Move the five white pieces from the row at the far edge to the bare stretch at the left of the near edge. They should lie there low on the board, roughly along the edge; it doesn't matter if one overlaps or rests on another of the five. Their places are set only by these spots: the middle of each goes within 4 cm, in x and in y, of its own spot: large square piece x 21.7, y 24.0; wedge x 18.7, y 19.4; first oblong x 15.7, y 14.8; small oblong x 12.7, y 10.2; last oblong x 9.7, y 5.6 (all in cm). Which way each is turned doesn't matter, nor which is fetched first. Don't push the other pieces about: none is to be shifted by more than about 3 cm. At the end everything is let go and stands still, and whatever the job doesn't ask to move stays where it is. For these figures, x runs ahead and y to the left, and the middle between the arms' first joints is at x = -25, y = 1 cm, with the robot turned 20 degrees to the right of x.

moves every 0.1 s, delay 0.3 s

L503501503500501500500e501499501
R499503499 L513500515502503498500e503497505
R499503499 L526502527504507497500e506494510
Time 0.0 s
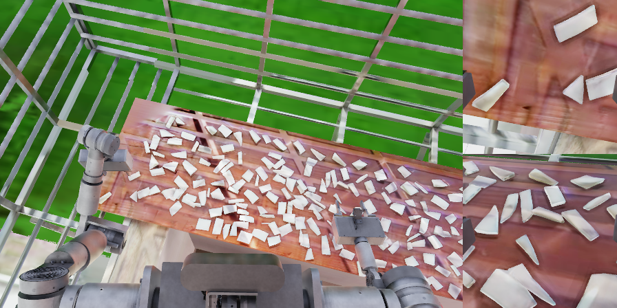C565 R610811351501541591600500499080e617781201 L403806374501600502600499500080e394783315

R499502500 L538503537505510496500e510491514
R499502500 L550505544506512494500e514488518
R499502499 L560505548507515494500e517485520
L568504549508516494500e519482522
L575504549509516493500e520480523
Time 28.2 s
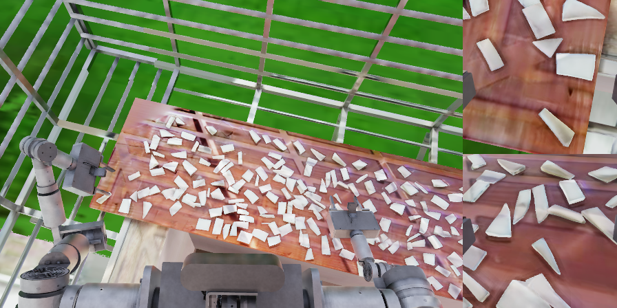C565 R605814356497546589600504501080e616786208 L400799362548588497496499400080e378784307

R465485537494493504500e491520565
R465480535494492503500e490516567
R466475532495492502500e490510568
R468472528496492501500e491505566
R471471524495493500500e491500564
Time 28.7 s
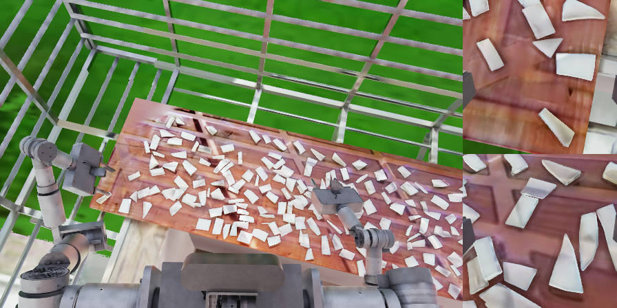C565 R589813372485557581599512510080e612799236 L400799362548588497496499400080e378784307

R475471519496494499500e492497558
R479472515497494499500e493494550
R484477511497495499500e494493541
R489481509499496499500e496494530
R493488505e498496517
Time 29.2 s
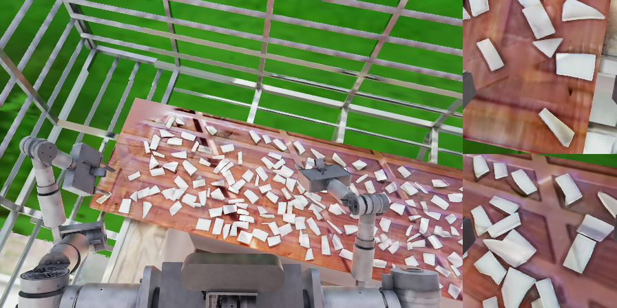C565 R572801384473567569596516523080e608801270 L400799362548588497496499400080e378784307

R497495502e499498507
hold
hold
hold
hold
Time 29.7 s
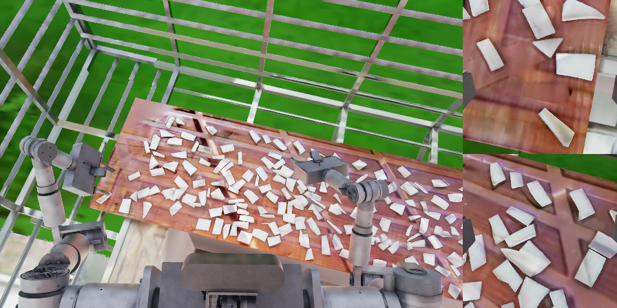C565 R568795387470569566595515527080e606799282 L400799362548588497496499400080e378784307

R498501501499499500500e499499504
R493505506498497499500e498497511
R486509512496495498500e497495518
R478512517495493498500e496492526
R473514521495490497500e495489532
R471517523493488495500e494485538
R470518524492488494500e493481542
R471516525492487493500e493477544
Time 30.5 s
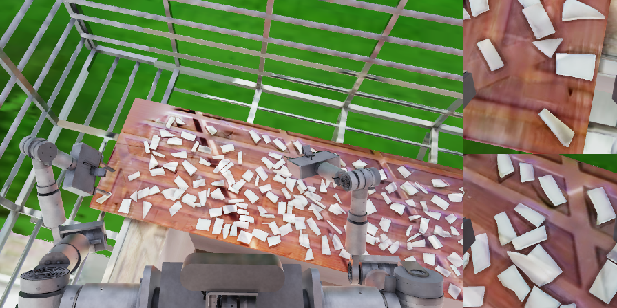C565 R561800392467574558593515534080e605796290 L401799362548588497496499400080e378784307

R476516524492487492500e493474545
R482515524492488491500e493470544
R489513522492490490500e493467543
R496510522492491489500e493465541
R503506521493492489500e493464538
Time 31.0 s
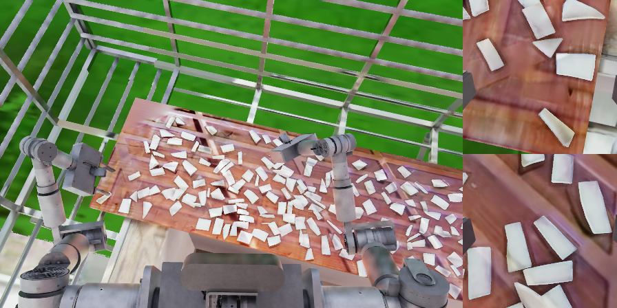C565 R546811404465586537584511554080e602785312 L401799362548588497496499400080e378784307

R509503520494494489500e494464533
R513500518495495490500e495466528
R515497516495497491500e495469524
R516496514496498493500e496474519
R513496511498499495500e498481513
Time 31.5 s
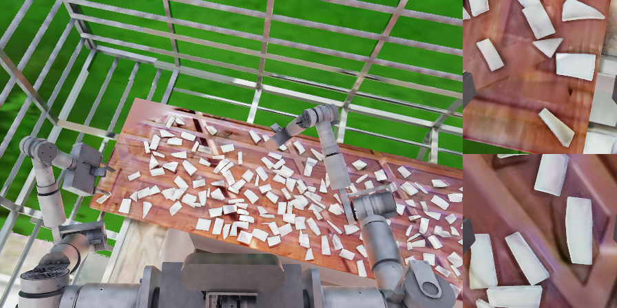C565 R547817413479596519576504565080e599768330 L401799362548588497496499400080e378784307

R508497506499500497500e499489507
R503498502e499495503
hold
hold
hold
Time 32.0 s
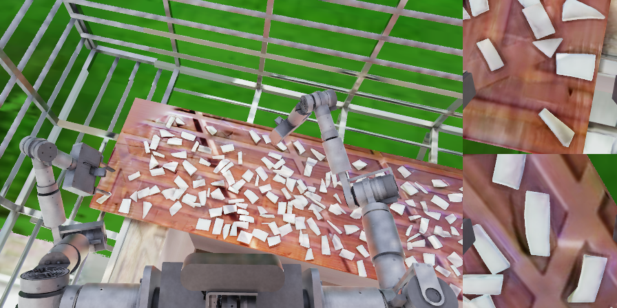C565 R553817418488598513574500567080e597758338 L401799362548588497496499400080e378784307

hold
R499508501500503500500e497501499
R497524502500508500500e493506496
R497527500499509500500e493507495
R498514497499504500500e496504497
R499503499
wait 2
